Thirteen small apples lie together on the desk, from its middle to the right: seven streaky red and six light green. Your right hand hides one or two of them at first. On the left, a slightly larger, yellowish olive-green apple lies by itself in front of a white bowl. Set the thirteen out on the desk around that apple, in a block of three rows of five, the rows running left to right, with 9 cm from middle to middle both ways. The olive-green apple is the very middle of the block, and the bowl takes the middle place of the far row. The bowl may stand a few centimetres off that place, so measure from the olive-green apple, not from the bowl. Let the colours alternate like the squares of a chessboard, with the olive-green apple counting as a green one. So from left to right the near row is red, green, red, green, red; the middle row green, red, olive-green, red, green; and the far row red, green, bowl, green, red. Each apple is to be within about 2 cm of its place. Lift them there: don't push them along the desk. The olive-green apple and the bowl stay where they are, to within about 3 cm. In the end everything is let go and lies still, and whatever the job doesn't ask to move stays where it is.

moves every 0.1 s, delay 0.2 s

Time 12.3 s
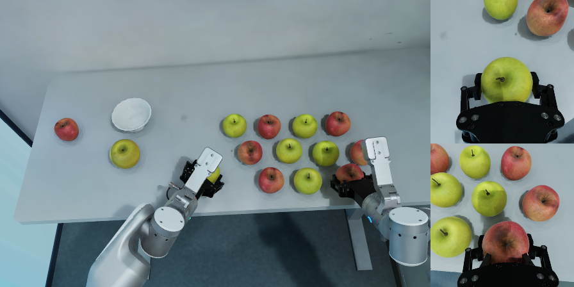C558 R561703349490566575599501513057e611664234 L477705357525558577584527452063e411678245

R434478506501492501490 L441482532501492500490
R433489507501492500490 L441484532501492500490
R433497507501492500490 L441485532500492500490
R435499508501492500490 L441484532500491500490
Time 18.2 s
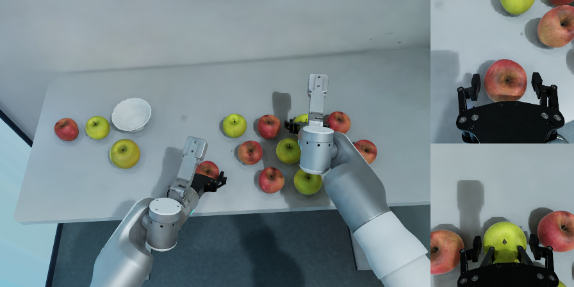C558 R543710390510570570599500486070e569660271 L479709357524564573595499470071e417681246

R499504501499499500460 L502505501500500500460
R499501500500499500460 L501502500500500500460
R500500499500500500460 L501501499500500500460
R500500499500500500460 L501501499500500500460
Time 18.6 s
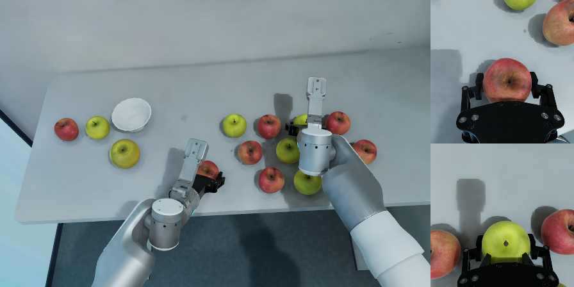C558 R543713390509571570599500487062e567660271 L479713358523564573595500470058e417680246

R499500500500500500460 L501501500500500500460
L501501499500501500460
hold
hold
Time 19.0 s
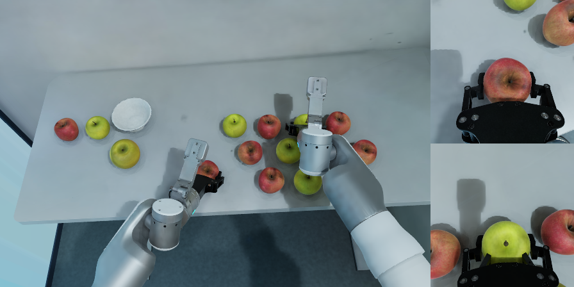C558 R543713390509571570599500487062e568660271 L479713358523564573595500470055e417680246

hold
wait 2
R500488499 L500488499
R500477499 L499475499
R496458497501497500490 L484460504
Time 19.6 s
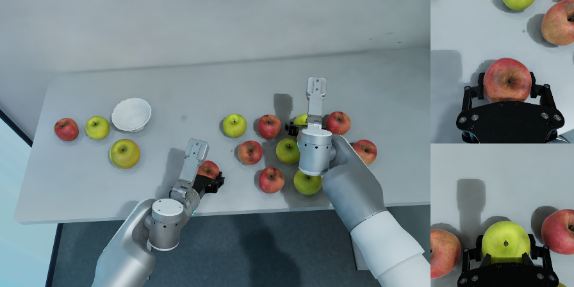C558 R543713390509571570599500487062e568660271 L479712357524564573595500469055e416680247

R491446495501495500490 L469452509501501499490
R472451488501492501490 L447459514502503500490e457470507
R455463479501488501490 L436469517502504500490e446460503
R444481473501485501490 L426480519501504502490
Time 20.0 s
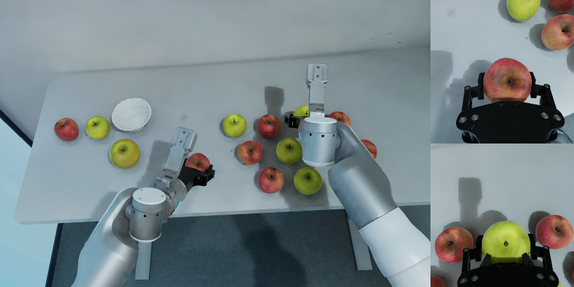C558 R540698387506571570600499491062e571659271 L472700357527565571594498466055e411676248

R441492471501485500490 L427484519501504502490
R440501470500484500490 L425486519501504502490
R439503470500483500490 L426486518501505501490
R440504470500483500490 L425487518501505501490
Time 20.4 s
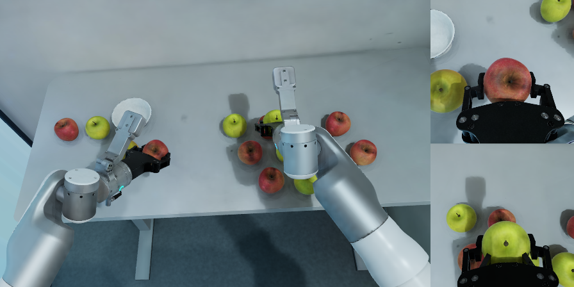C558 R518690377492571570599500511062e570662270 L447693363533565569591498458055e393661247

R439505470500484500490 L426489518501504501490
R442511471500485500490 L429500518501504501490
R443516472500486500490e489498503 L432510518501504501490
R457526479500490500490e492499502 L453528514500502501490
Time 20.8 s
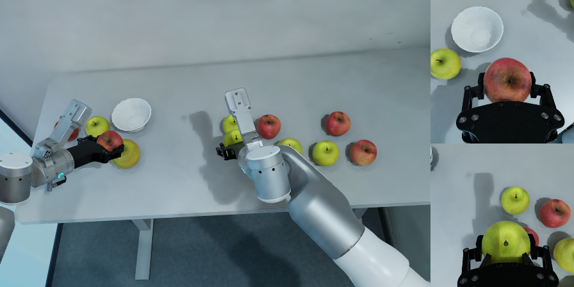C558 R494692365476571567594500533062e566664269 L419690369539564566586499449055e386649248

R469532487500493499490 L475539511500502500490
R486536494500497499490 L495541505
R494535497 L499535504
R501527500 L502525503
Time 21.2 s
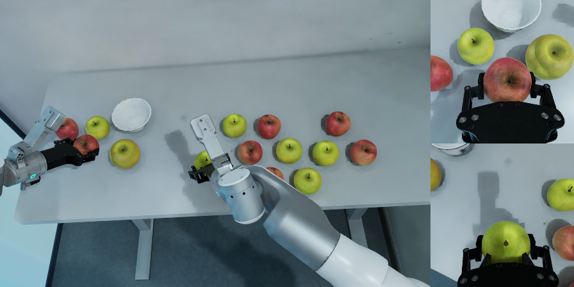C558 R478703358468570563589500545062e562664269 L402703374542565564584500445055e390648254

R501519500 L501520501
R499509500500500500514 L501509501500499499517
R499504500500500500510 L501503501500500500517
R499500500500500500508 L501500501501500500515
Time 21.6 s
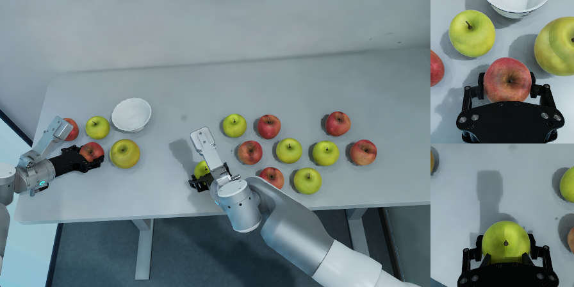C558 R477712358468571563589500546062e561666268 L402712374542565564584500445056e394651257

hold
hold
L499499501
L499499501
